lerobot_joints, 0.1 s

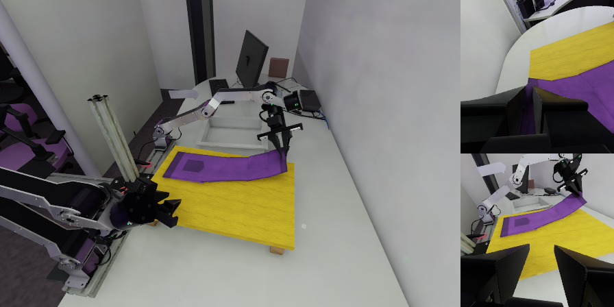R joints 2 59 40 -36 -50 -48, 231 -153 212, 34 77 -54, 91 -41 0, 44. L joints -6 153 160 -71 48 88, 552 97 204, 23 -78 -59, -90 7 -43, 13. Camera 436 -492 679, -10 76 -64, 99 13 0
{"right_j1.pos": 1.7, "right_j2.pos": 59.1, "right_j3.pos": 40.1, "right_j4.pos": -35.9, "right_j5.pos": -49.9, "right_j6.pos": -48.0, "right_grip.pos": 50, "left_j1.pos": -6.1, "left_j2.pos": 152.7, "left_j3.pos": 160.2, "left_j4.pos": -70.6, "left_j5.pos": 48.1, "left_j6.pos": 88.3, "left_grip.pos": 15}

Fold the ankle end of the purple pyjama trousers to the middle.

{"right_j1.pos": 1.7, "right_j2.pos": 59.1, "right_j3.pos": 40.1, "right_j4.pos": -35.9, "right_j5.pos": -49.9, "right_j6.pos": -48.0, "right_grip.pos": 50, "left_j1.pos": -6.1, "left_j2.pos": 153.1, "left_j3.pos": 162.9, "left_j4.pos": -71.0, "left_j5.pos": 48.7, "left_j6.pos": 88.6, "left_grip.pos": 0}
